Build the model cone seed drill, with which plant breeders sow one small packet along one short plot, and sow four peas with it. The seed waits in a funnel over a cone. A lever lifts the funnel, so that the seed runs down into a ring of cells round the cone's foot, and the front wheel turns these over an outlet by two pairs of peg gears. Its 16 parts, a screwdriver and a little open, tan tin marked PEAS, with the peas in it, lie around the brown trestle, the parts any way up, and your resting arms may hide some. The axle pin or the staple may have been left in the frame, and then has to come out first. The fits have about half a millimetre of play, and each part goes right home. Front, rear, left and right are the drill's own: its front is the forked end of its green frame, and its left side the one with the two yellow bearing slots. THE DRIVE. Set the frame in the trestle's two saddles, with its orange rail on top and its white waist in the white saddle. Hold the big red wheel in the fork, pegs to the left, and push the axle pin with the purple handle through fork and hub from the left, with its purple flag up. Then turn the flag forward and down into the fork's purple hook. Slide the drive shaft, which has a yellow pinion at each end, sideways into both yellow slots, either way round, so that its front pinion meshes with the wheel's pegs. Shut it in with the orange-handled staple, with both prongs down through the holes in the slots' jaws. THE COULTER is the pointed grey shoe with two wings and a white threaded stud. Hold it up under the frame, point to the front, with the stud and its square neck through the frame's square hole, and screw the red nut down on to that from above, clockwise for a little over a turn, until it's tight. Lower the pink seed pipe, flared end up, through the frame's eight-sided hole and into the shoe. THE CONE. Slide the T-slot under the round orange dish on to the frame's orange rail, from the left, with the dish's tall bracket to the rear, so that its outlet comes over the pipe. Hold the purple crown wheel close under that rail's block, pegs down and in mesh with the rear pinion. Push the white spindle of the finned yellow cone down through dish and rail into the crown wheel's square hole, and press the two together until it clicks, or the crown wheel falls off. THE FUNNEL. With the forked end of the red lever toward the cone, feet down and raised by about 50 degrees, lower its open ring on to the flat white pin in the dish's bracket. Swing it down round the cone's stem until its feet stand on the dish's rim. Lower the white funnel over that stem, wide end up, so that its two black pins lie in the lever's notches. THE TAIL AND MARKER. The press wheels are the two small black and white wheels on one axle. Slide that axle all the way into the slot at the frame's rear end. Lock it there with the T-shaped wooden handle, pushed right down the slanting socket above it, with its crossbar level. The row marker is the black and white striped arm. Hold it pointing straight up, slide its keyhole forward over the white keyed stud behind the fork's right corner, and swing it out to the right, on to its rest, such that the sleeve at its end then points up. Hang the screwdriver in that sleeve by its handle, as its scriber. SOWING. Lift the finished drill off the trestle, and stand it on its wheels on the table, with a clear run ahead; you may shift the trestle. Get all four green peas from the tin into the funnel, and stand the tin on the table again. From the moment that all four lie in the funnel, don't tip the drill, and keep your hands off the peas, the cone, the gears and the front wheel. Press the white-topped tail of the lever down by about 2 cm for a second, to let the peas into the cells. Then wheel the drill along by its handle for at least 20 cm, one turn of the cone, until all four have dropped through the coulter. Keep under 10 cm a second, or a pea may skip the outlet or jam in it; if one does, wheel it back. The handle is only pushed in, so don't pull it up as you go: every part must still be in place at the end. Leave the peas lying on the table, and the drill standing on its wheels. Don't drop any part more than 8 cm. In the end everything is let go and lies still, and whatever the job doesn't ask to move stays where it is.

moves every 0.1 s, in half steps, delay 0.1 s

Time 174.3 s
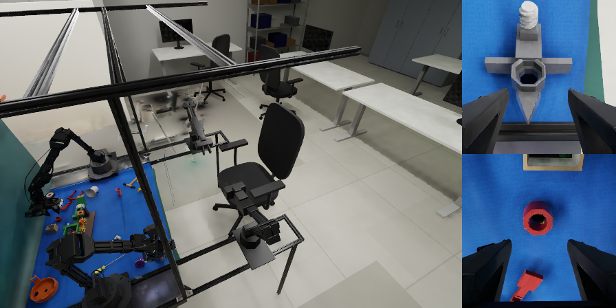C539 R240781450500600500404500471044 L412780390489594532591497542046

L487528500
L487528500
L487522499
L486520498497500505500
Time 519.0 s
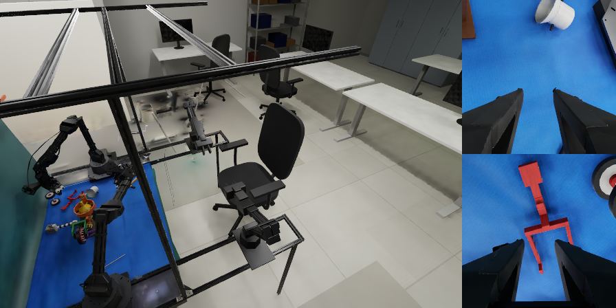C539 R238766478499600504409497541023 L325746485423562515491465593023

R485538559506478496500 L537466487509512509500
R482544571504476495500 L544458481510516511500
R484534552504486497500 L533468487507512508500
R492532545504488497500 L517484464496506509500
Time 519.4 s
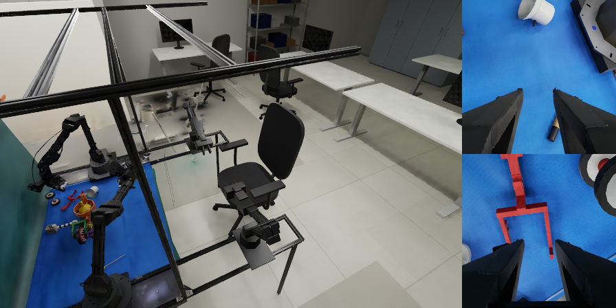C539 R236771487499600505404498529023 L331742483422558523497460592023

R502536547504484495500 L495498436488502512500
R501542558504482495500 L486498418482498516500
R499534544504488495500 L490498438486500511500
R503532530506494496500 L484504440484496510500
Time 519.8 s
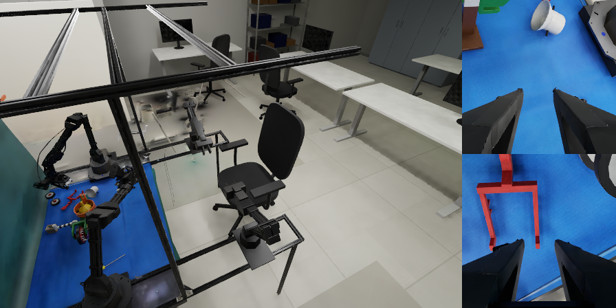C539 R235775496499600506402498518023 L331740472418553520501467594023

R509536524509498495500 L481510432480494510500
R509538522509498495500 L476514420475492510500
R508534517507498494500 L479512437481494509500
R507528512507500494500 L475512435480494506500
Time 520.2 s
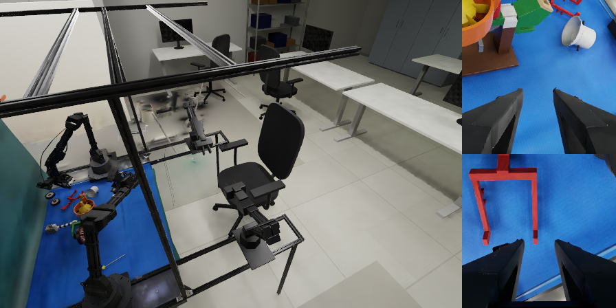C539 R235778498500600506401498517023 L329742462415551512499476597023

R505522509506502496500 L472512432477492507500
R506520510507502494500 L470512433475490506500
R505520509506500496500 L473512441478492505500
R505520509506500496500 L480510458483494503500
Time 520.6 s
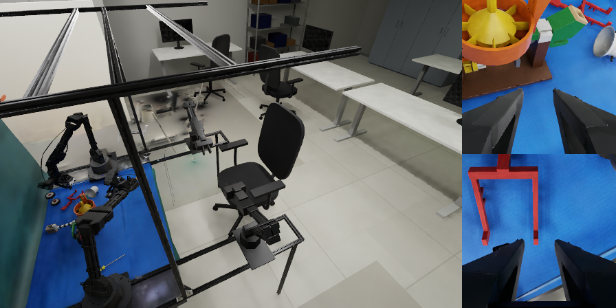C539 R236779499500600506401499516023 L325743452413549503495486599023

R504518506506500496500 L485510466486496502500
R502512505506500496500 L487510467486496502500
R503508504 L487512467487498500500
L488512470488498501500
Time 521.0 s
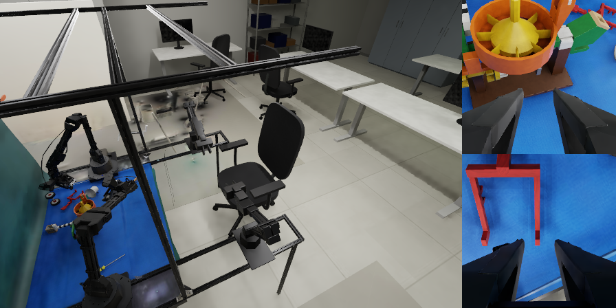C539 R236781500501600509401500517023 L324743446412548497493493600023

L488512474488498501500
L488512474488496501500
L488512474488496501500
L490512475489498499500
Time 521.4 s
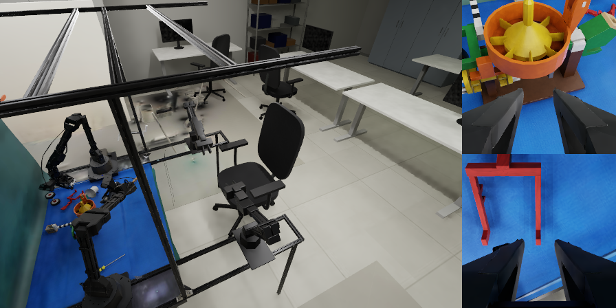C539 R236781500502599510401500517023 L323743444412547495492496600023

L491510482491498500500
L493510488494498499500
L494510490
L494510490
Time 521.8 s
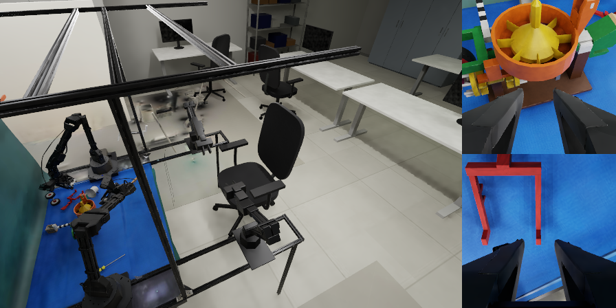C539 R236781500502599510401500517023 L322744442412547494492498600023

L494510490
L495510491
L494506493
L497504496
hold
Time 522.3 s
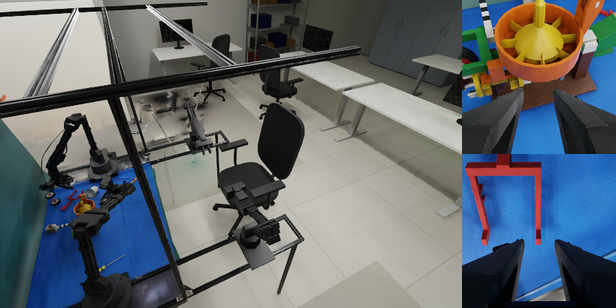C539 R236781500502599510401500517023 L321744441412547493491500600023

hold
hold
R496516494496502503512
R493534488492502503512
R496530494495502502507
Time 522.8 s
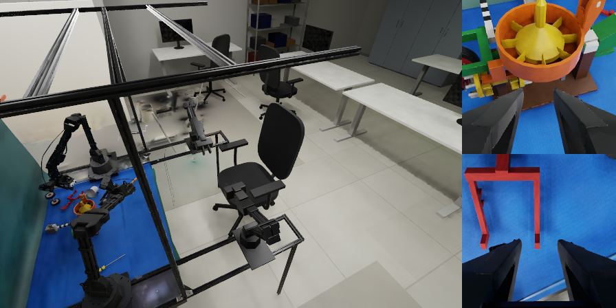C539 R235783498500600507401499516034 L321745441412548492491500600023

R503532508
R507534514
R506536516504502497500
R506530516505502498500
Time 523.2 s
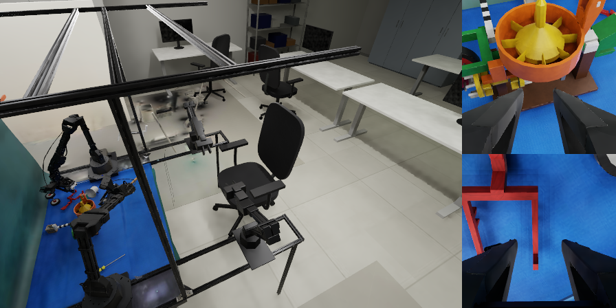C539 R235787498500600506401499516034 L321745441412548492491500600023

R507526519505502498500
R506522516505502498500
R506522516
R507516514
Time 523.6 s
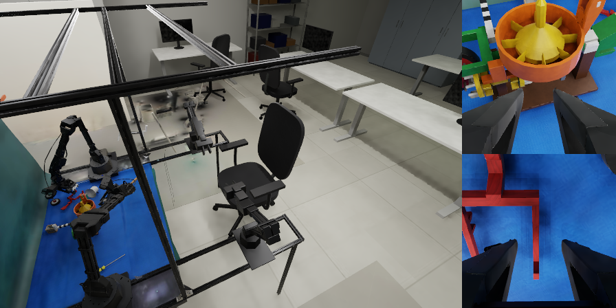C539 R236791498501600507401500516034 L321745441412548492491500600023

R506516516504502497500
R507518519505502498500
R506514516505502498500
R507510514
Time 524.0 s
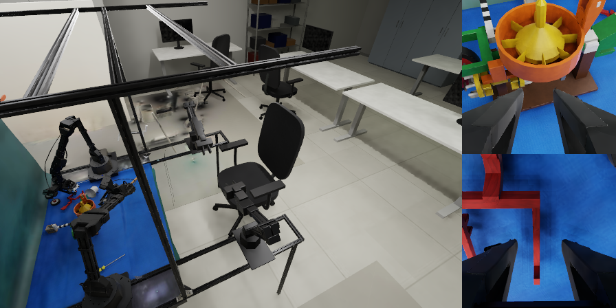C539 R236793499501600508401500516034 L321745441412548492491500600023

R506506511
R506504511
R506504511
R506504511
R504504511
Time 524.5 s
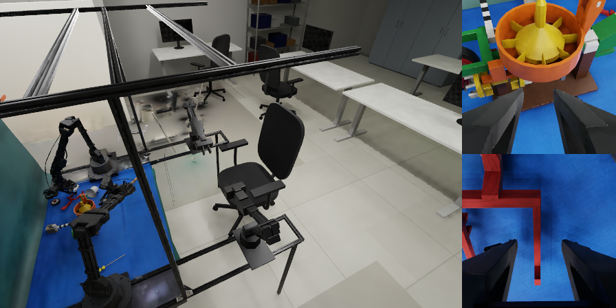C539 R236794500502600509401500517034 L321745441412548492491500600023

R504502506
hold
hold
R499500502500500500465
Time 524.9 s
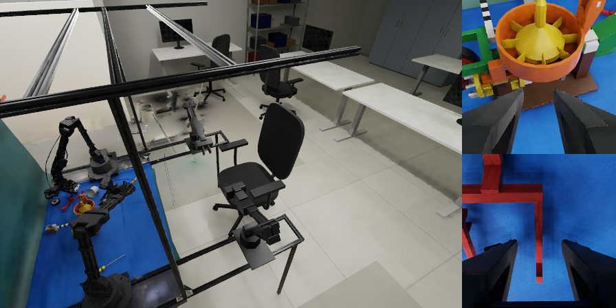C539 R237794501502599510401500517034 L321745441412548492491500600023

R498500499500500500465
R500500500500500500480
hold
hold
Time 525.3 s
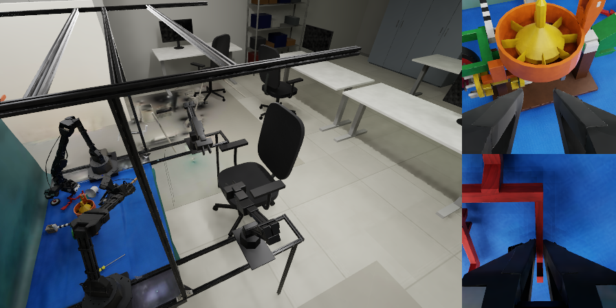C539 R237794501502599510401500517003 L321745441412548492491500600023

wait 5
R502484505503500499498 L516492503489508499500
R506470511505500498498 L531486506478516499500
R511450490497508501498 L541478511472520498500
R515436463486514507498 L551474519473522496500
R512446457484510506498 L538474518484516497500
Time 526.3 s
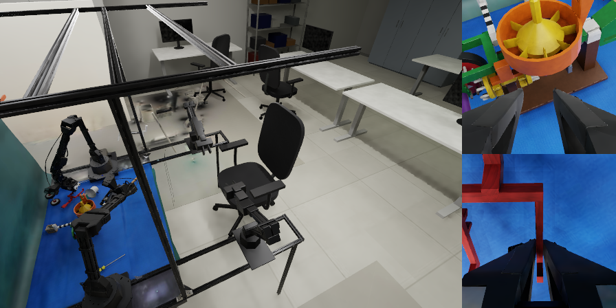C539 R238789502503599512402501521003 L325743441412547492500516599023

R522444457483510503498 L532478517488514497500
R531438457484514501498 L528476520486514496500
R539428454482514500498 L530476521484514497500
R547428460486512498498 L534478522482514496500
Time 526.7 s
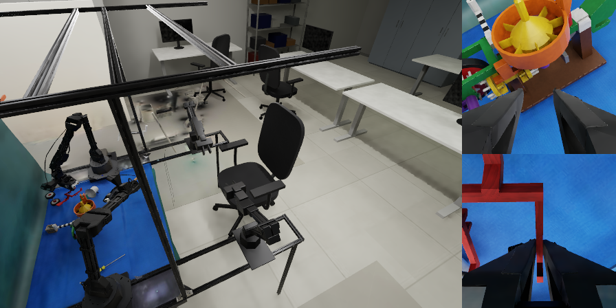C539 R243780497502600504404501530003 L329740444412548494509528596023

R551428467490508493498 L531482523482514496500
R556428471493506492498 L531482523482516496500
R537448478494504495498 L523486517490510498500
R541450484498500495498 L523486517491510496500
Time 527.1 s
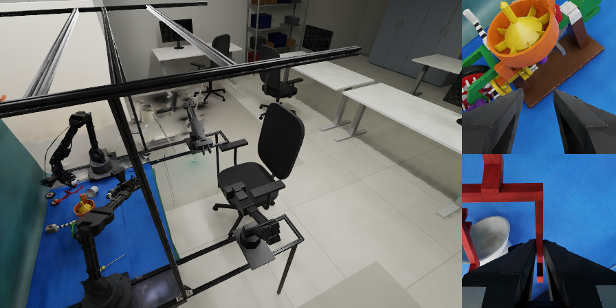C539 R252769492506600500407506535003 L333738447413549495518541589023

R550446488503498493498 L522486519486512496500
R562436490505496489498 L525484523484514497500
R545452490503496493498 L520486518490510498500
R545450494506494492498 L520490518490508498500
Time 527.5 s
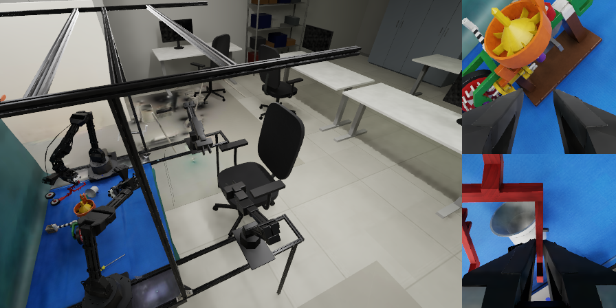C539 R260762492511599505407509535003 L335736449413550495524549584023

R553446501511492492498 L519490520486510496500
R562440500512488488498 L521488521482512496500
R566438505517484488498 L523490522480514495495
R566438509521482488498 L525492523476516495495
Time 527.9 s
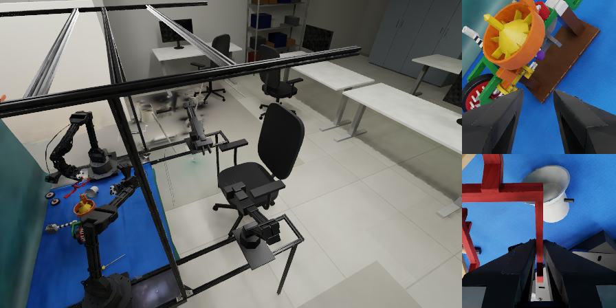C539 R270753494517597515406512531003 L337736452414551494531560574021

R550456506518484491498 L520492518484512497500
R549456508518482491498 L519494516482512496500
R553452510525480490498 L519498516476514495500
R561448511527474489498 L517502515472514493500
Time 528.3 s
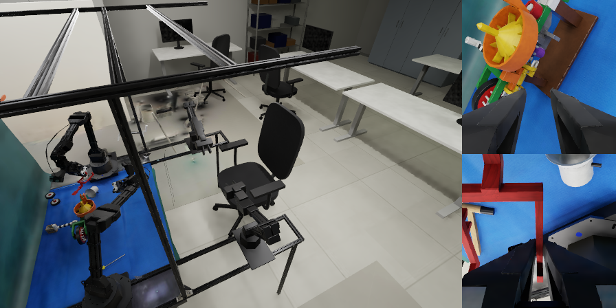C539 R278746497520594528404513524003 L339736454415552493537570562018

R563450512527472489498 L519504511470514493500
R563456507527474489498 L518506509469514494500
R563458503527474486498 L515508505469514494500
R572466497523474484498 L514508504476512495500
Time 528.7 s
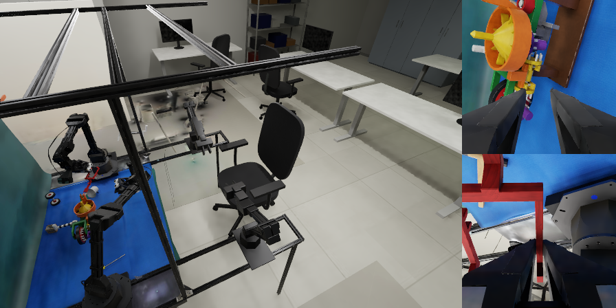C539 R289738500520584550402517510003 L341740455416552487545581537018

R581472487519476483498 L514506504480510495500
R561482489511484485498 L512500503491508496500
R560494482505492485498 L511496505
R567500470500498480498 L509492504
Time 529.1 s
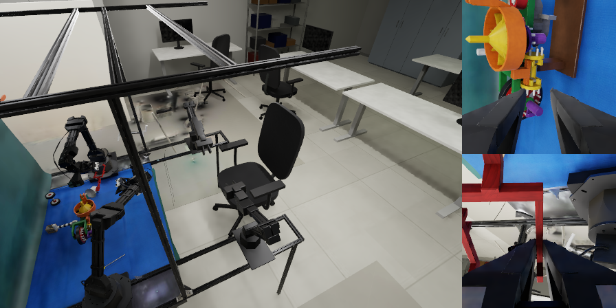C539 R298735499520578560403524502003 L341741455416552485547584527018

R579504464499500479498 L509490504
R564500473497500483498 L509490504
R560502471495504482498 L509490504
R559502468494508484498 L507490503
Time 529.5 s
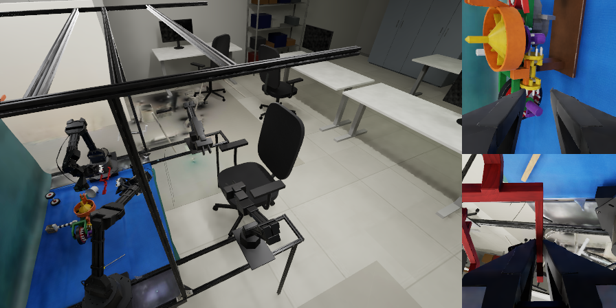C539 R309737494528575560406533503003 L341742455416552485548584527018

R557504469494508484498 L505492503
R552500474493506486498 L504492502
R543498478493504486498 L500490500
R534494483494504489498 L500490500
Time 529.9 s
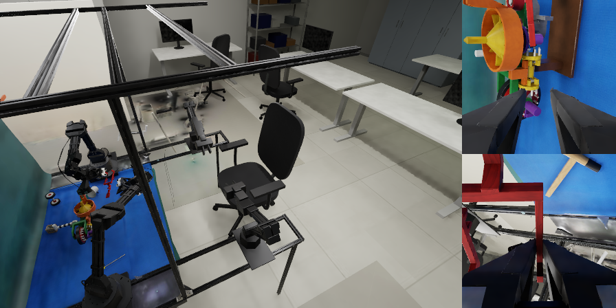C539 R317739489536574557408539508003 L342742456416553486548584526018

R531494486495504491498 L500492500
R528492487497504492498 L500494500
R527490489497504492498
R525490490498504490498
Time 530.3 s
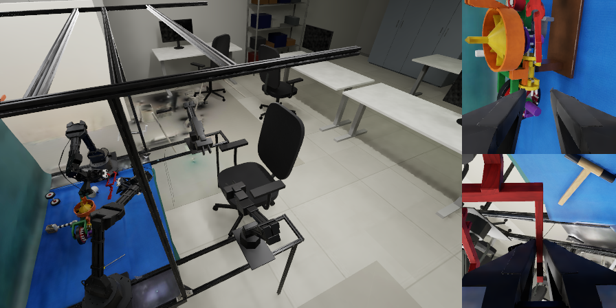C539 R320740487541573555410542511003 L342741456416553487548583527018

R525490490498504490498
R525492490497504492498
R520490490496502494498
R514490493496500494498
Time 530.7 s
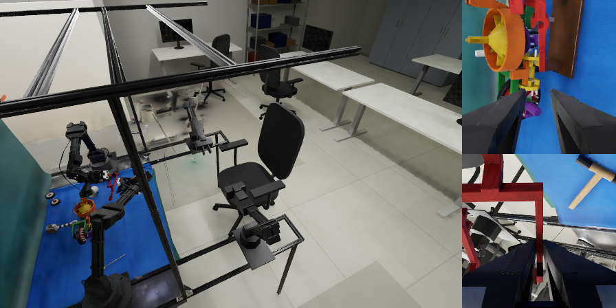C539 R323740485545571554412544514003 L342741456416553487548583528018

R512488497496498494498
R512488499495498496498
R510486498
R510488498
R507490499
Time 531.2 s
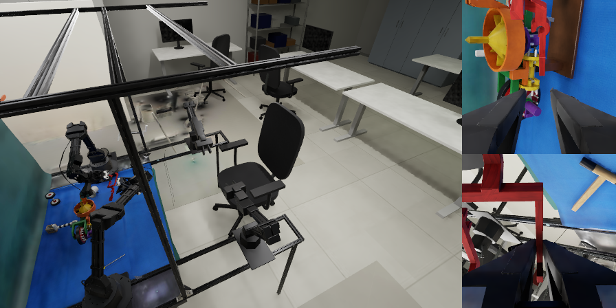C539 R324740485545571553412545514003 L342741456416553487548583528018

R504492500
R503494499
R502494501
R500496500
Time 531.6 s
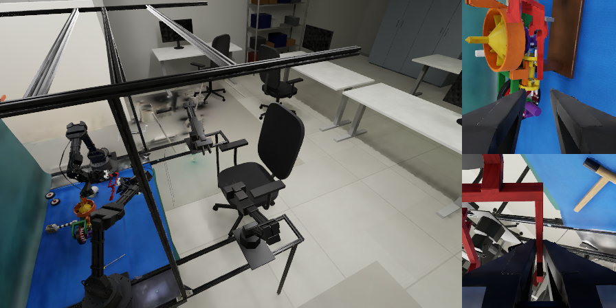C539 R325739485546571553412546514003 L342741456416553487548583528018

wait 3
L488508503
L474516503503500499500
L466524497
L459528489
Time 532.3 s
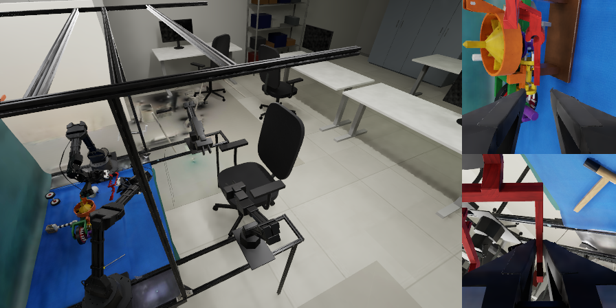C539 R325739485546571553412546513003 L341741457416554489549582529018

L466522488
L471520491
L476518491
L476516491
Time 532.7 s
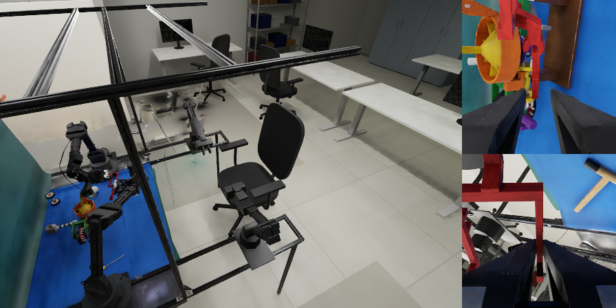C539 R325739485546571553412547513003 L337745456417554489550582530018

L476516491
L476516489495498502500
L478516490495498502500
L482512491
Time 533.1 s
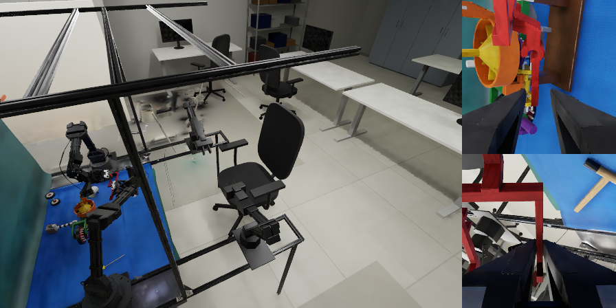C539 R325739485546571553412547513003 L334746456417554489549582529018

L483514490
L481514489495498502500
L485512491
L486510491
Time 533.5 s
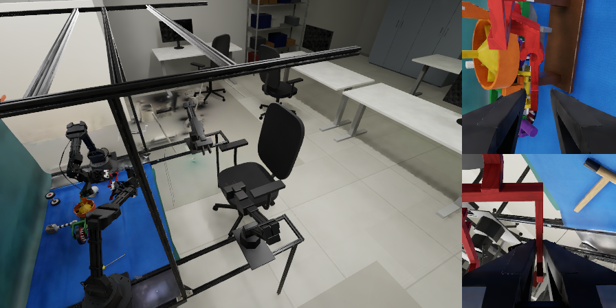C539 R325739485546572553412547513003 L333747455417554488549582529018

L490508493
L491508491
L491508491
L491508491
L492506494
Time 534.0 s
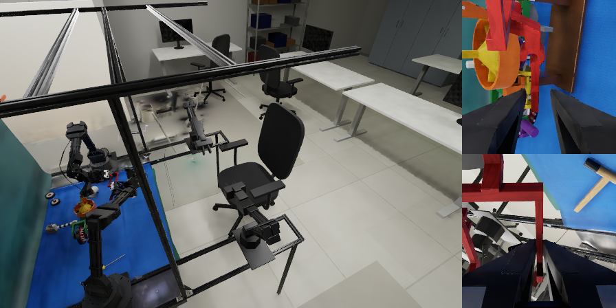C539 R325739485546572553412547513003 L332747455417554488549583528018

L495502497
hold
hold
L501502498499500502482
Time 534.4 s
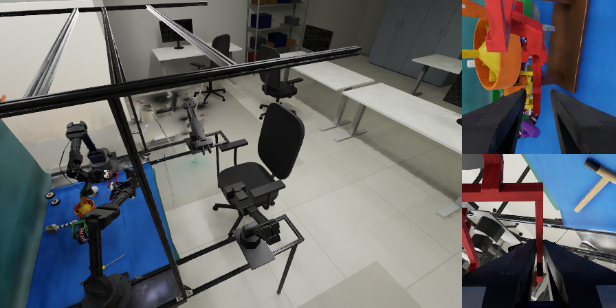C539 R325739485546572553412547513003 L331748454416553487549583528018

L500502500499500502482
L502502501500500500494
hold
hold
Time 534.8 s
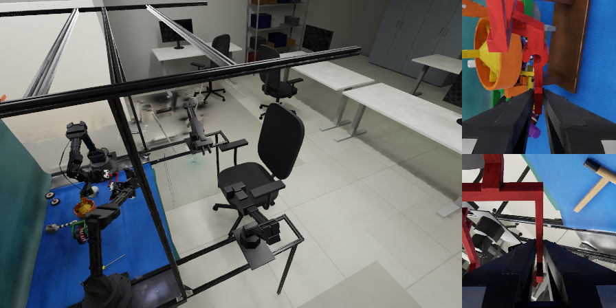C539 R325739485546572553412547513003 L331748454416553487548583528005

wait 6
R500500500500500500514
R500500500500500500513
R500500500500500500509
hold
hold
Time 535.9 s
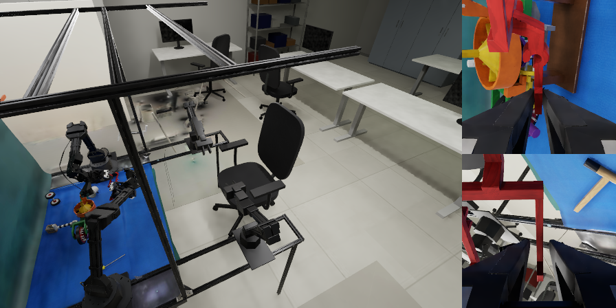C539 R325739485546572553412547513015 L331748454416553487548583528005

hold
R489490495504500500500
R477478492506500501500
R459470474506506505500
R444470458505514509500
R456486466505514509500
